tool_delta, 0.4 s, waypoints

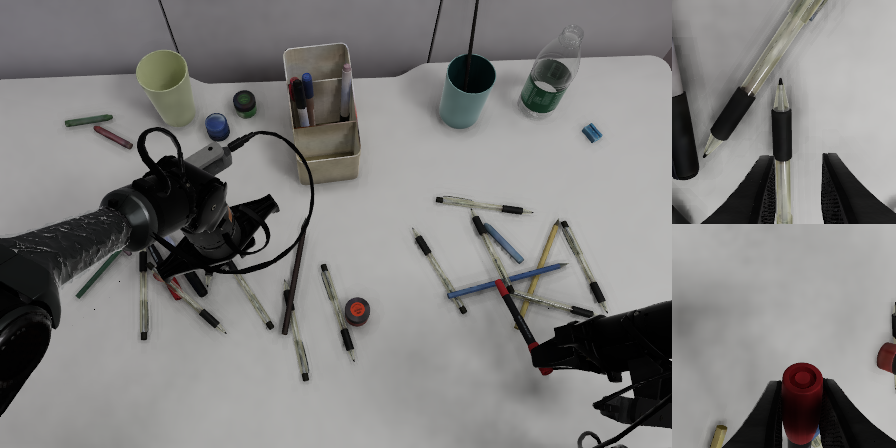R 253 754 144, -66 75 -5, -75 -66 -1, 14. L -139 790 290, 4 100 7, 82 -7 56, 20. Camera 838, 0 92 39, 100 0 0

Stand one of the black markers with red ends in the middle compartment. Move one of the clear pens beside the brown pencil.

R500500500500500500486 L499499488497501500501
